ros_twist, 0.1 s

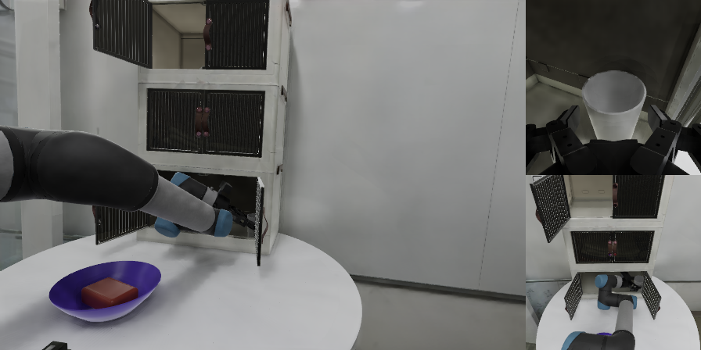R 949 -197 82, 37 -80 -47, -91 -42 0, 77. Camera 45 -376 351, 98 16 -11, 17 -98 5

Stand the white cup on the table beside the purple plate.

twist: {linear: {x: -0.006, y: 0.008, z: 0.002}, angular: {x: 0.00, y: 0.00, z: 0.00}}
gripper: {position: 0.077}
